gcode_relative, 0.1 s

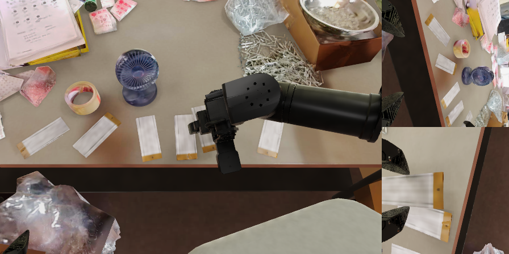R 513 -12 58, 34 4 -94, -15 99 -1, 57. L 267 442 163, 75 -31 -58, -38 -93 0, 92. Camera 135 64 815, 45 -3 -89, -8 -100 0

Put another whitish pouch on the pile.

T1 G91 G1 X-1.8 Y8.7 Z-1.7 A0.4 B-0.1 C-0.9 S41.0
